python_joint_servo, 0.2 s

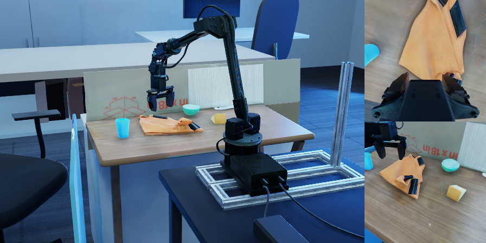R joints 23 17 8 1 65 -1, 321 127 85, 0 -1 -100, 38 -93 0, 56. Camera -905 444 458, 90 -29 -32, -30 -95 0
arm.servo_j([0.394, 0.298, 0.132, 0.009, 1.136, -0.018])
arm.gripper.move(0.056)

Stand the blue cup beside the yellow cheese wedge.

arm.servo_j([0.472, 0.329, 0.088, 0.010, 1.149, -0.011])
